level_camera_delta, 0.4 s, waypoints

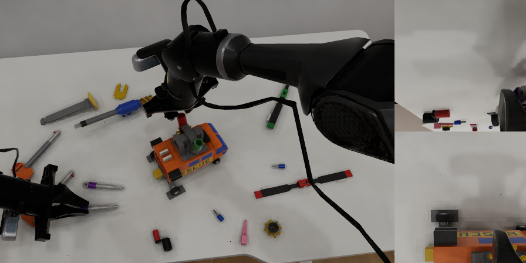R -39 581 398, -13 97 21, 87 1 49, 28. L -237 689 232, 67 74 7, -10 0 99, 12. Camera 718, 0 86 51, 100 0 0

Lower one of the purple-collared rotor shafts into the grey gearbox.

R500500500500500500499 L502478496499501499488
